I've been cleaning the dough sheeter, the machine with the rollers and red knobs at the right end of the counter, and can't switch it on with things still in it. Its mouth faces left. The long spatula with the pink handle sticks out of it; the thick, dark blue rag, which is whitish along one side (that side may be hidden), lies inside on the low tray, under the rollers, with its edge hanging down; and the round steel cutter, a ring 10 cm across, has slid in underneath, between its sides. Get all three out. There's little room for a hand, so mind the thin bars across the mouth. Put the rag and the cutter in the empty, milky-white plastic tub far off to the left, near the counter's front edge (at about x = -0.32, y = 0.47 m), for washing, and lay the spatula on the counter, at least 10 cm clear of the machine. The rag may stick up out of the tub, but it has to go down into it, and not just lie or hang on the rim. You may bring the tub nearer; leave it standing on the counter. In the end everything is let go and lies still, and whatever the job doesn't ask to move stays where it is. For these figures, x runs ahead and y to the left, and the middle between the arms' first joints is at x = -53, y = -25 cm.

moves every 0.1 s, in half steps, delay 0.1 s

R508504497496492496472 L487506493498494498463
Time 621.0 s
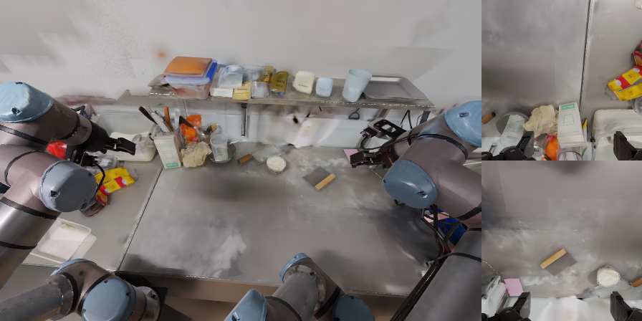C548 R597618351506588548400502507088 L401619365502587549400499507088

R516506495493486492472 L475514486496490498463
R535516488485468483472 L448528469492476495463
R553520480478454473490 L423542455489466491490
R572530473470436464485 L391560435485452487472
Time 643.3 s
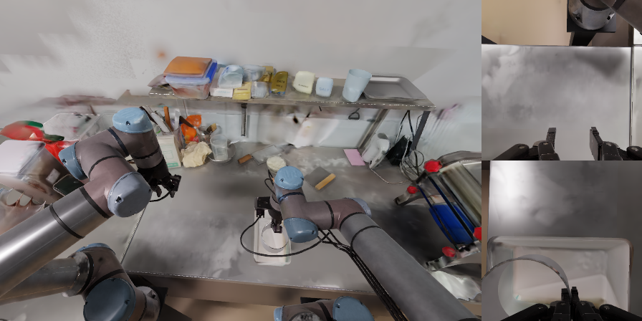C548 R532691334500600501506499600004 L434651345500600500400500507041

R502604496
R502620496498500500497
R502616496
R502606496
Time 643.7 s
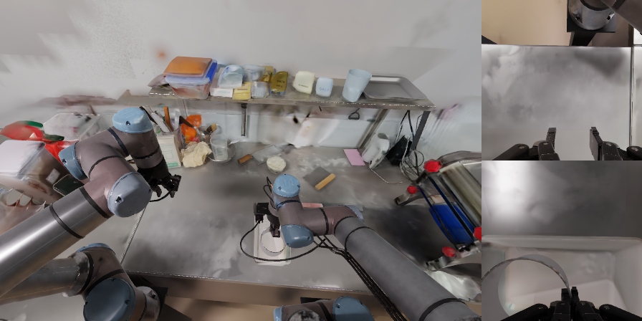C548 R532702334500600501506499600004 L434651345500600500400500507041

R502588496
R502572496
R502550496498500500516
R502532496498500500516
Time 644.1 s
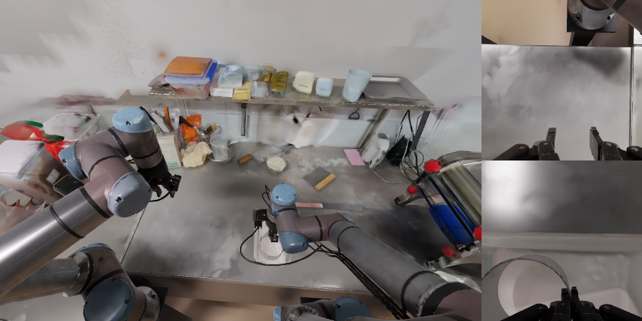C548 R532713334500600500506500600004 L434651345500600500400500507041

R502518496498500500516
R502510498500500500516
R502506498500500500507
hold
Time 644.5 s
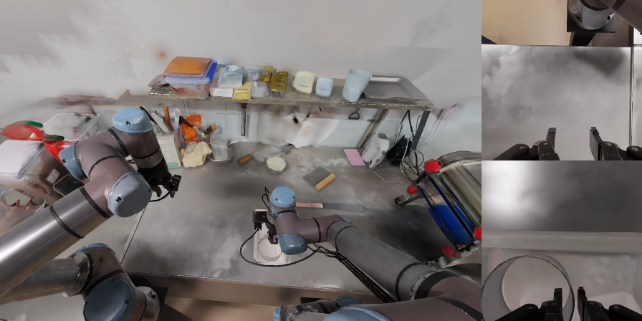C548 R533716334500600500506500600020 L434651345500600500400500507041

hold
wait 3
R500482500
R500466500500502498500
R500430500
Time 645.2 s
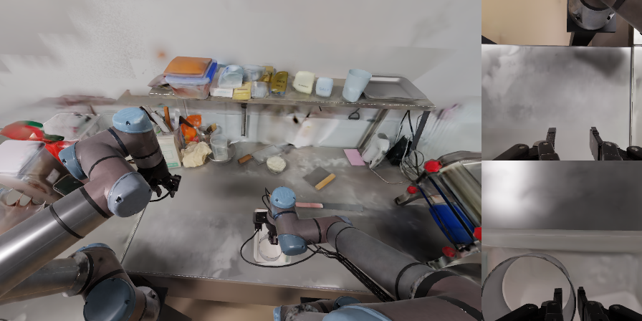C548 R533716333500600500506500600020 L434651345500600500400500507041

R498398502500500500500
R506356504502496504500
R512324503505494510500
R562332496498502498500
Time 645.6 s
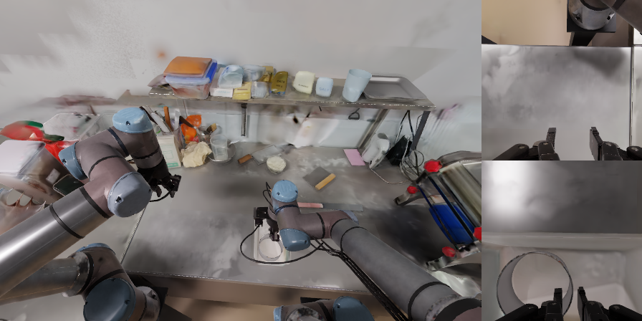C548 R533705334500600500506500600020 L434651345500600500400500507041

R609350487493510484500
R661396475484520465500
R696434465477528449500
R718462455470532438500
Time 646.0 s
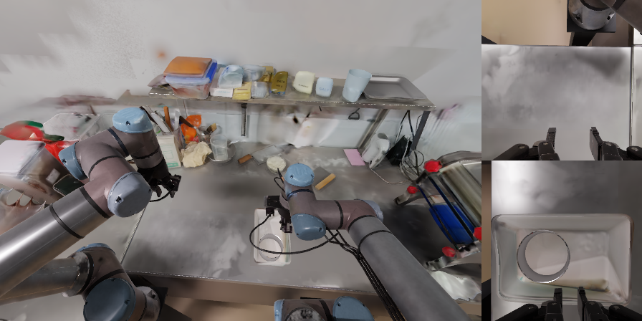C548 R544688333505600497509503600020 L434651345500600500400500507041

R727478449465534430500
R731480444461532424500
R733478440457528421500
R731466440454524417500
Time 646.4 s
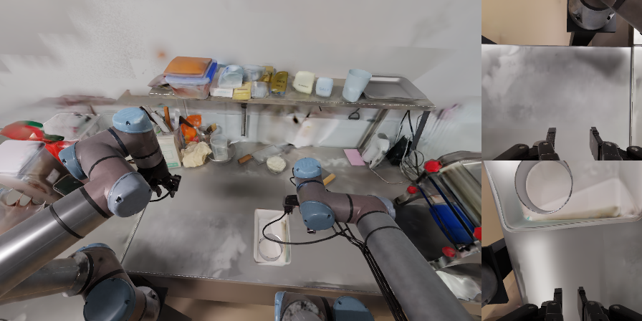C548 R571684327531593481525511596020 L434651345500600500400500507041

R731456440450518415500
R727440447446510413500
R725428453442504414500
R722416469434492414500
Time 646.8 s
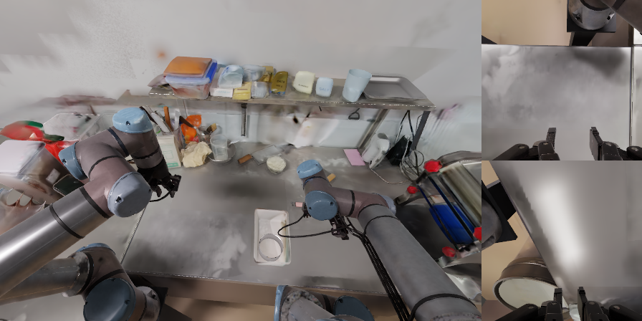C548 R599680319558571460539519590020 L434651345500600500400500507041

R720408485426484417500
R713410514417470423500
R707416540407460432500
R693442567398450451500
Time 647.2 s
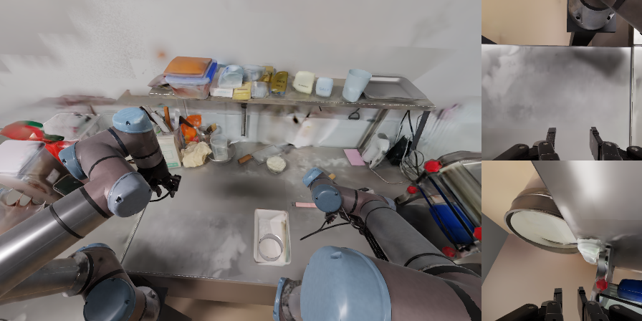C548 R629668317581527448543534584020 L434651345500600500400500507041

R682466590392446467500
R667506603387444488537
R656538610384446502537
R646576609383448518537
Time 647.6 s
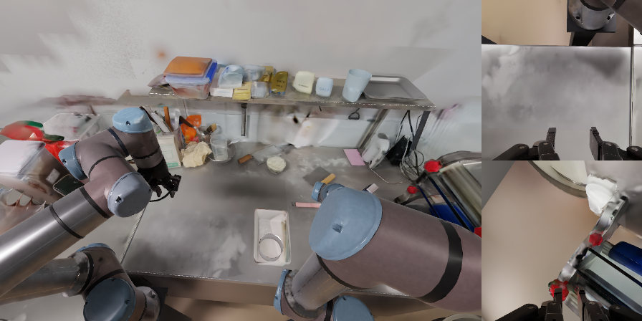C548 R649664325591496460534560572020 L434651345500600500400500507041

R639604605384452528537
R637634593384458536524
R636656583386462540508
R643662571400468537500
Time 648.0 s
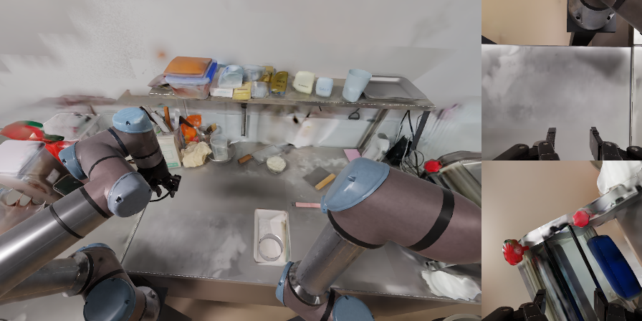C548 R666674337598491483516591539057 L434651345500600500400500507041

R652660560414474530500
R656628548441482516500
R655594538464490500500
R632558527483494491500
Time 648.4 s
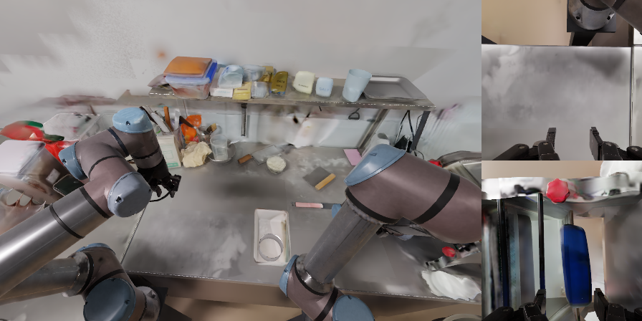C548 R686694346600499496501600501056 L434651345500600500400500507041

R611532519495498486500
R575516511501500488500
R547508507501500492500
R526504504
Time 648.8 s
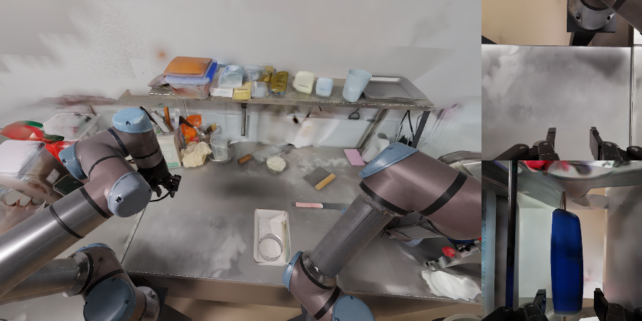C548 R698698348600494497506600499056 L434651345500600500400500507041

R512502503
R506500504
R504500504
hold
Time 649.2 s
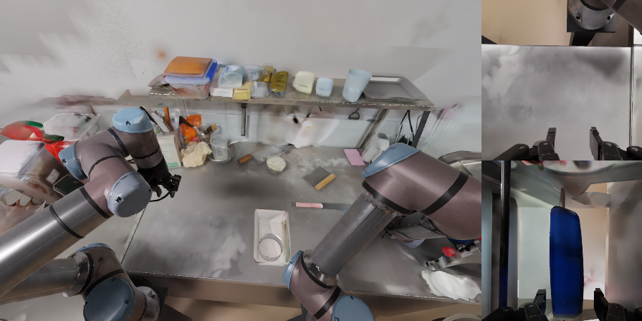C548 R700698348600493497507600499056 L434651345500600500400500507041

hold
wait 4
R510500499
R520498499500500498500
R540496497500502496500
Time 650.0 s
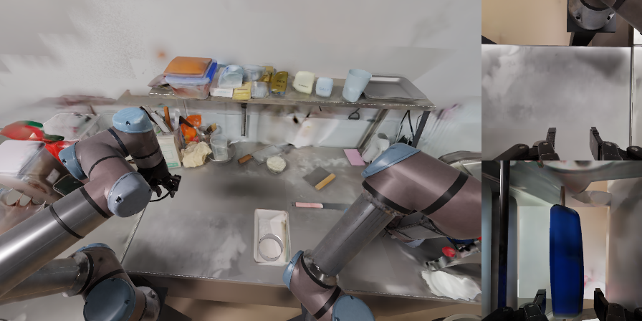C548 R701698348600493497507600499056 L434651345500600500400500507041

R554496498500502494500
R566496498501502492500
R572496497501502492500
R568496497501502492500
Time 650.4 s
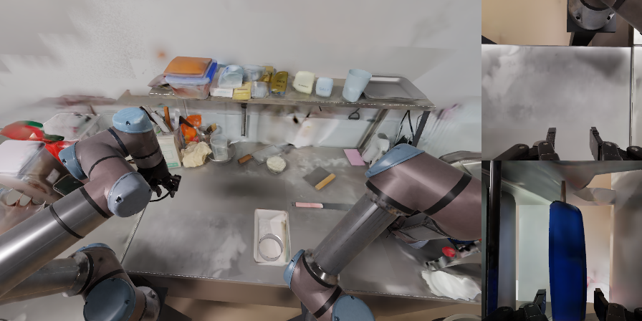C548 R707698348600491497509600500056 L434651345500600500400500507041

R560496498500502494500
R544496499500502494460
R528498500500502496460
R516498499500500498460
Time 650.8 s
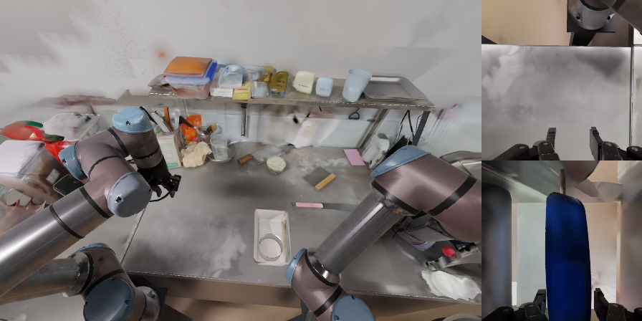C548 R713697348599488496512599500056 L434651345500600500400500507041

R508498499
R504500500500500500460
R502500498500500500462
R502500498500500500462
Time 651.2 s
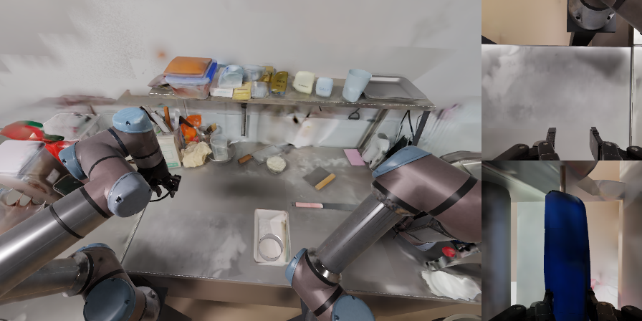C548 R715697348599488496512599499039 L434651345500600500400500507041

R502498498500500500462
hold
hold
hold
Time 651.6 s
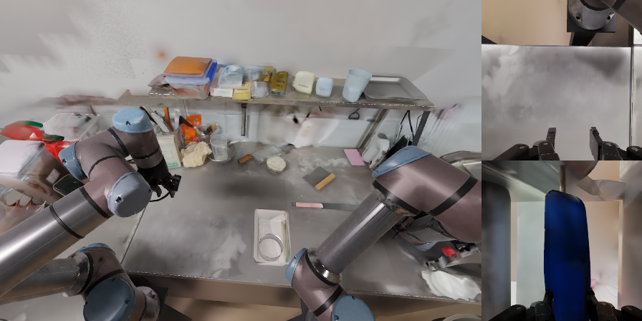C548 R715697348599488496512599499039 L434651345500600500400500507041

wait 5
R484496499
R468496500500502502490
R432492503500502506490
R400488507501502508490
R374482508501500512490
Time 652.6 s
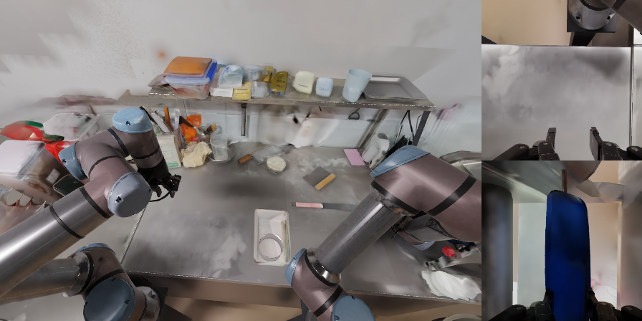C548 R711697348599489496511599499039 L434651345500600500400500507041

R356476508503500514490
R348456506501500522490
R344438502502500530490
R340416499503500538490
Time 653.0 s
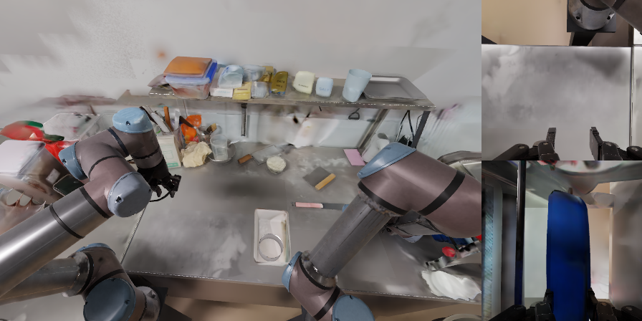C548 R696694349600495496505600500039 L434651345500600500400500507041

R337400495503500544490
R325398490503500548490
R315398486501500552490
R298414479502500554490
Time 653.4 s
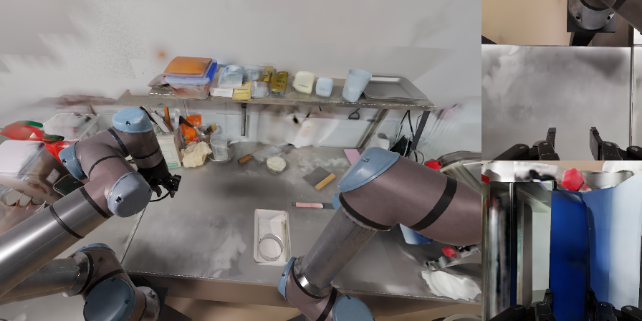C548 R676684350599513496487599501039 L434651345500600500400500507041

R284426476502500554490
R274438473502500554490
R267446469502500554490
R265450470500500554490
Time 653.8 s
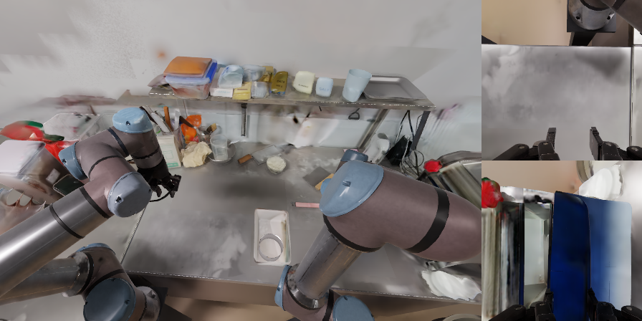C548 R647675347592539497461592502039 L434651345500600500400500507041

R263454468500498554490
R263456470500498556490
R263458470500498556490
R263460468502500556490
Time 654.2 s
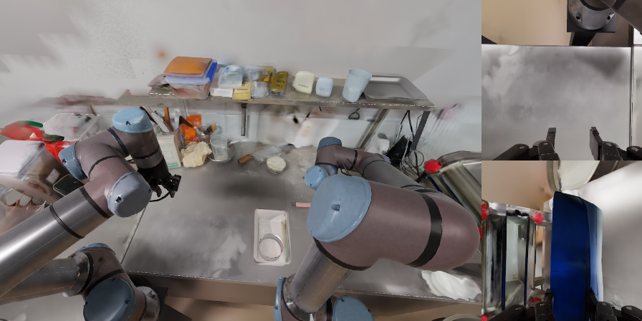C548 R623671345582557498443582502039 L434651345500600500400500507041

R261460468502500556490
R261464470502500554490
R264466472499500552490
R266474476499500546490
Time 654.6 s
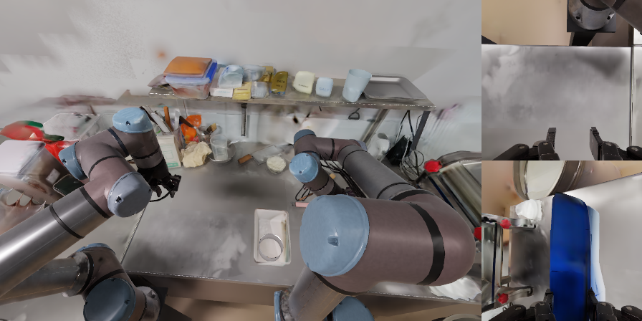C548 R594667342567574499426567502039 L434651345500600500400500507041

R268480479499500544490
R273488485501500538490
R277496489500500534490
R291502492500500530490
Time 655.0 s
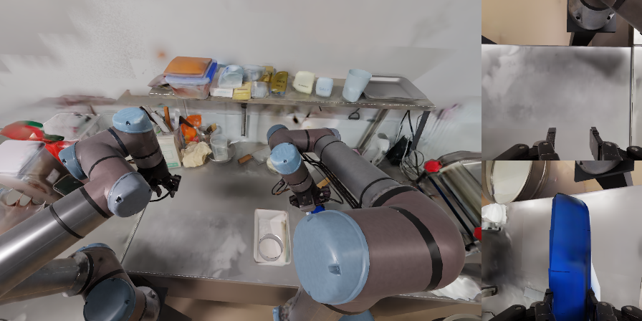C548 R566664340551586500414551502039 L434651345500600500400500507041

R303504493500500526490
R339506495499500522490
R369504497499500516490
R414504496499500512490
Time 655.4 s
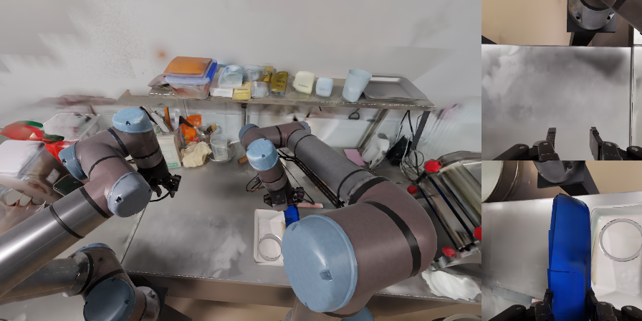C548 R540665340540592500408540502039 L434651345500600500400500507041

R448502497500500506490
R472500498
R486500499
R494500498
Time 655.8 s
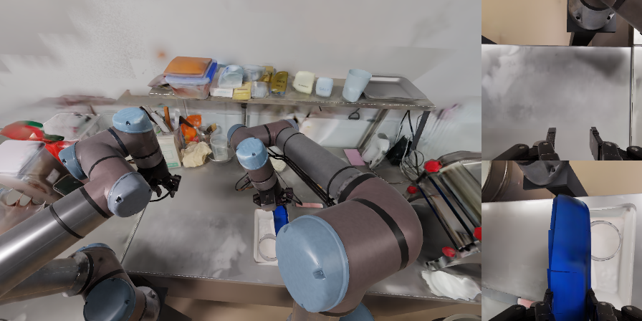C548 R535665339538593500407538502039 L434651345500600500400500507041

hold
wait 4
R489506491
R479512483498498500490
R477544482
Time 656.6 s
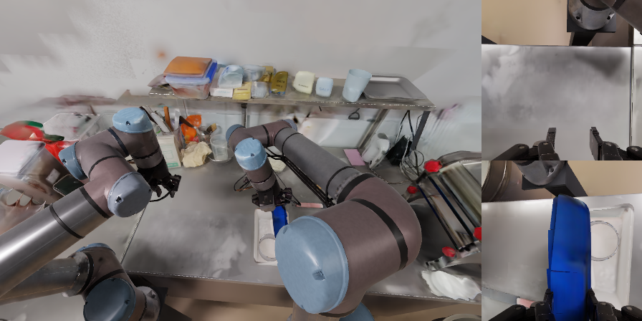C548 R533665339538593500407538502039 L434651345500600500400500507041

R477574482
R481604487
R487626493
R490634499
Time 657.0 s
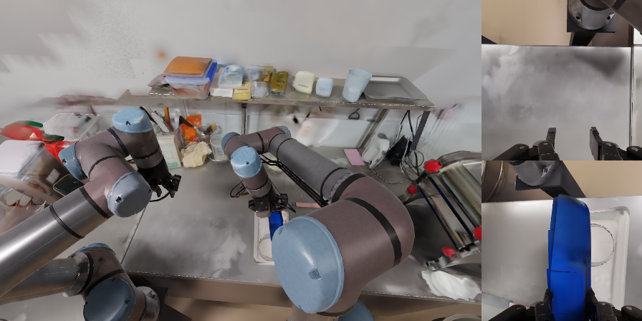C548 R531673337538593500407538501039 L434651345500600500400500507041

R492638503
R494636506
R495634508
R496616506
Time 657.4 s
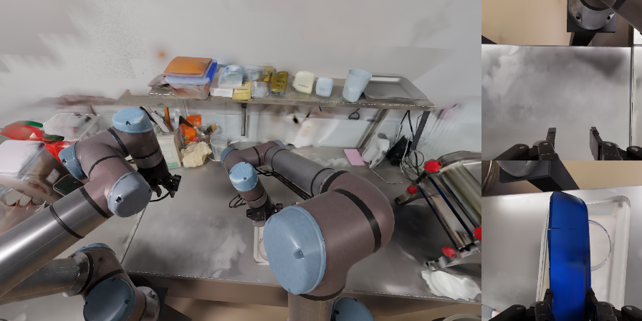C548 R530691337538593500407538501039 L434651345500600500400500507041

R496600506
R498568504
R498544502
R498524500
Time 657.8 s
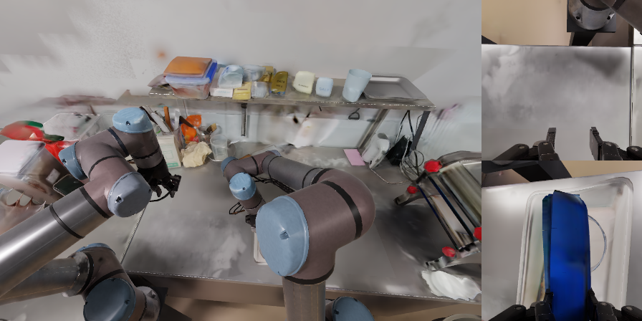C548 R529701338538593500407538501039 L434651345500600500400500507041

R500512500
R500506500
R500504500
hold
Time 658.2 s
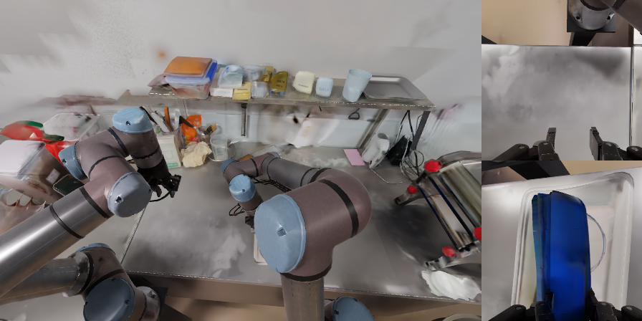C548 R529703338538593500407538501039 L434651345500600500400500507041

hold
hold
hold
hold
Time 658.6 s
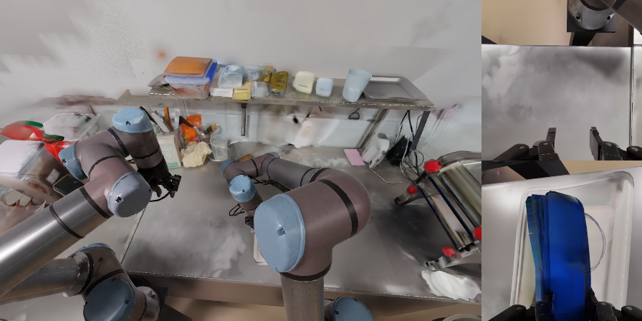C548 R529703338538593500407538501039 L434651345500600500400500507041

hold
R500498500500500500525
R500498500500500500525
R500498500500500500525
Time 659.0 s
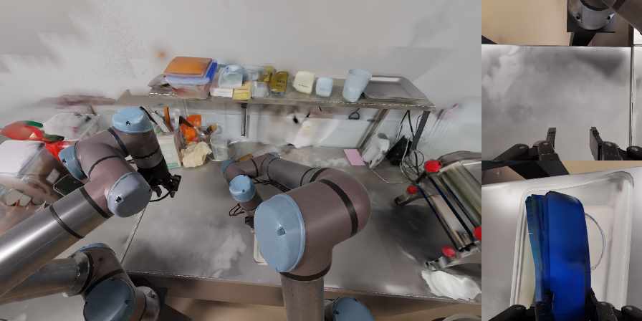C548 R529703338538593500407538501039 L434651345500600500400500507041

R500498500500500500525
R498486500500500500523
R496474500500500500505
R490444503
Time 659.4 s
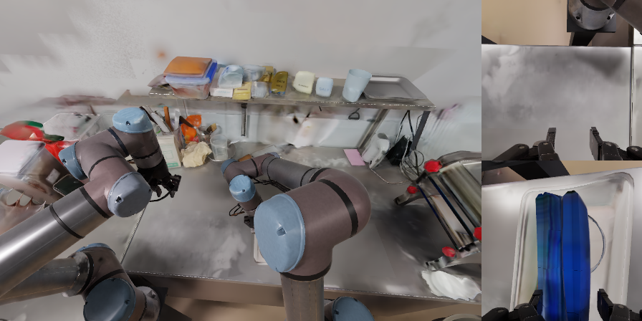C548 R529703338538593499407538501063 L434651345500600500400500507041

R486420503
R478388503
R474364504
R474358502
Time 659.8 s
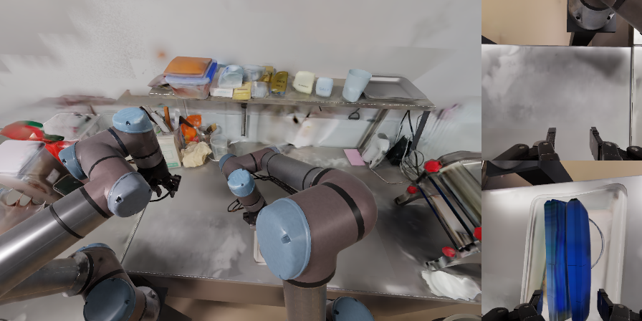C548 R528694338538593499407538501063 L434651345500600500400500507041

R474360502
R480384501
R484406501
R488436501
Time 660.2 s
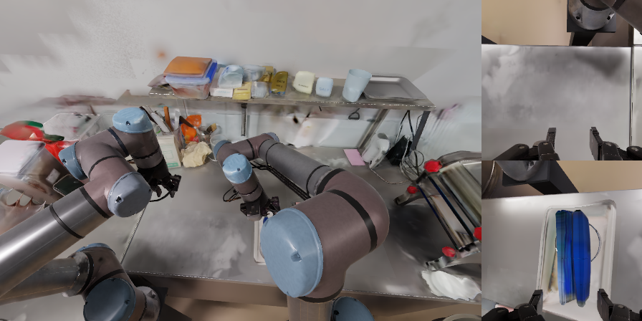C548 R525677339538593499407538501063 L434651345500600500400500507041

R492460501
R494478500
R496488500
R498494500
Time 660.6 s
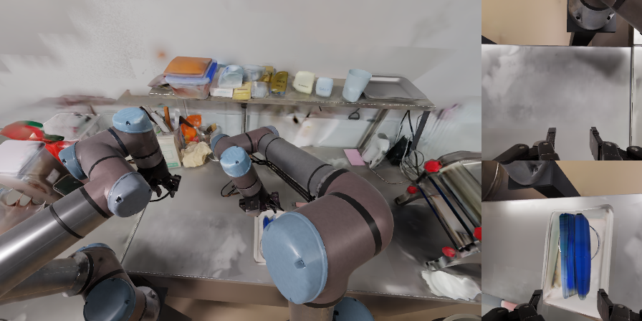C548 R524672339538593499407538501063 L434651345500600500400500507041

hold
hold
hold
hold
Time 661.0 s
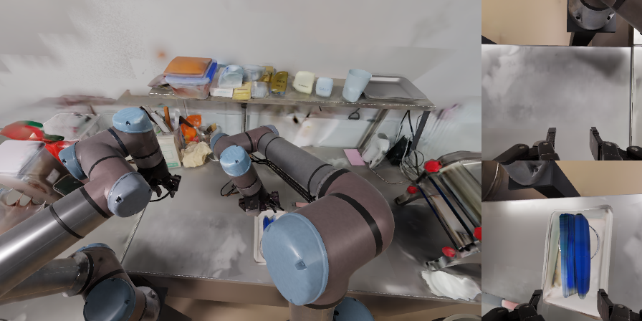C548 R524672339538593499407538501063 L434651345500600500400500507041

hold
hold
hold
hold
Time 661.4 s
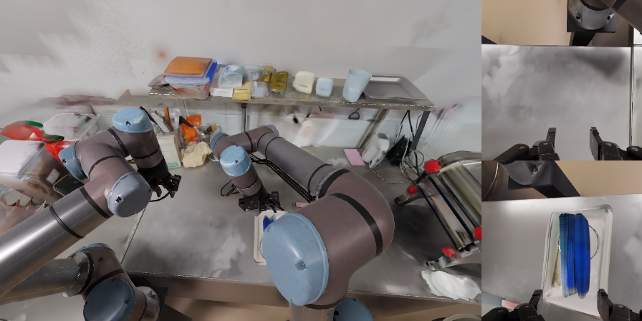C548 R524672339538593500407538501063 L434651345500600500400500507041

hold
hold
hold
hold
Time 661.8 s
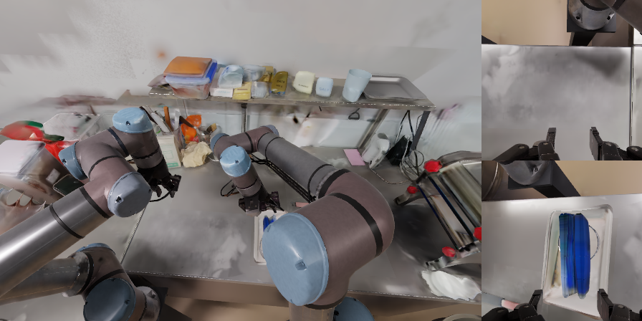C548 R524672339538593500407538501063 L434651345500600500400500507041

hold
hold
hold
hold
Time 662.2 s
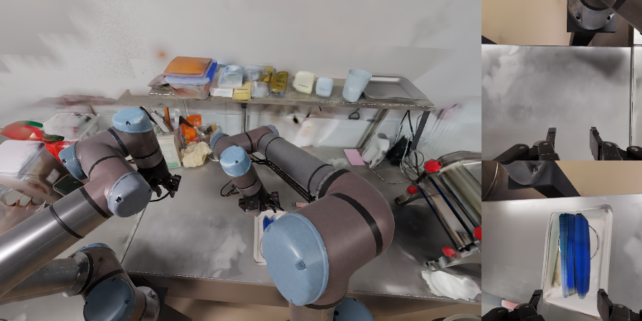C548 R524672339538593499407538501063 L434651345500600500400500507041

done
